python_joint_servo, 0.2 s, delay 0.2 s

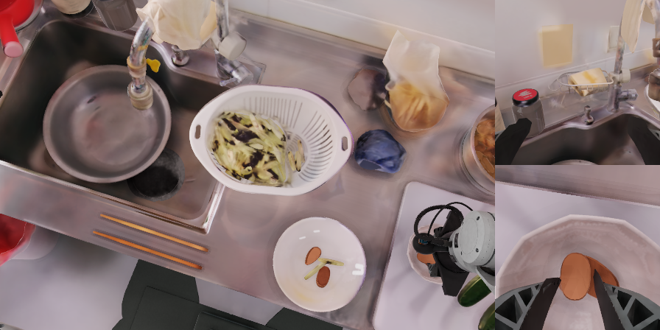R joints -138 47 92 -103 41 6 35, 352 -346 53, 0 0 -100, 99 12 0, 33. L joints 108 -47 -148 -86 -25 23 -81, 365 499 281, 83 -49 -26, -51 -86 -1, 82. Camera 173 -25 937, 27 9 -96, 31 -95 0
right.servo_j([-2.412, 0.823, 1.611, -1.794, 0.717, 0.108, 0.605])
right.gripper.move(0.033)
left.servo_j([1.882, -0.818, -2.580, -1.505, -0.428, 0.406, -1.419])
left.gripper.move(0.082)

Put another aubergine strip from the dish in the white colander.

right.servo_j([-2.389, 0.823, 1.607, -1.801, 0.720, 0.109, 0.621])
right.gripper.move(0.030)
